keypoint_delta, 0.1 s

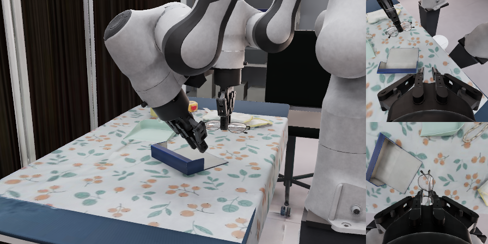R 121 326 1109, -1 100 -4, 34 4 94, 22. L 32 305 870, 46 82 35, 61 0 -80, 24. Camera 406, 0 28 96, 100 0 0

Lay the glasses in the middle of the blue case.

R457510468492502508513499508 L500500500503500497497500504
